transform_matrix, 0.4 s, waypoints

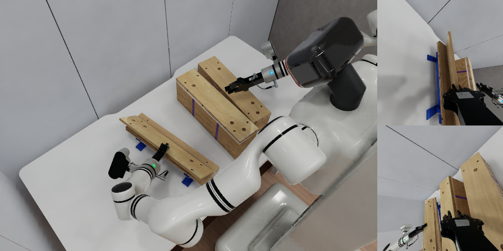R 371 -76 165, 55 69 -47, -5 -54 -84, 24. L 349 266 129, 41 -70 -59, 10 -61 79, 8. Camera -90 553 1032, 42 -38 -82, -67 -74 0
right matrix: 0.832 -0.045 0.553 0.371 -0.485 -0.543 0.685 -0.076 0.269 -0.838 -0.474 0.165; gripper: 0.024
left matrix: 0.907 0.095 0.410 0.349 0.378 -0.610 -0.696 0.266 0.183 0.787 -0.590 0.129; gripper: 0.008

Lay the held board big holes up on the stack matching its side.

left matrix: 0.917 0.134 0.376 0.345 0.291 -0.868 -0.402 0.317 0.273 0.478 -0.835 0.159; gripper: 0.000
